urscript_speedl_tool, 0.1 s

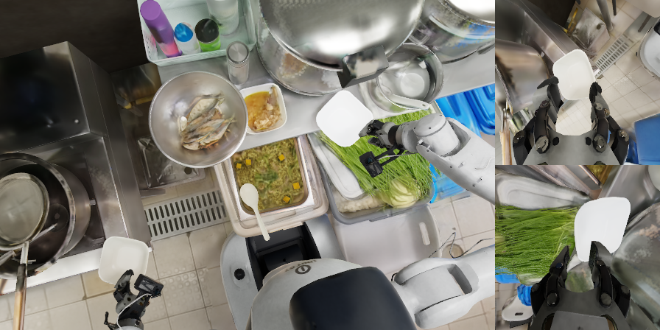R 363 1132 146, -41 90 12, -63 -37 68, 37. L -325 1121 -278, -14 77 62, 72 51 -47, 51. Camera 1222, 0 100 5, 100 0 0

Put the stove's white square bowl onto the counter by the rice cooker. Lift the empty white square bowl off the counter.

speedl(in_tool([-0.009, 0.003, 0.000, 0.01, -0.03, -0.06]), a=5) # right
rq_move(178) # right
speedl(in_tool([-0.108, 0.069, 0.058, -0.37, 0.39, 0.67]), a=5) # left
rq_move(150) # left
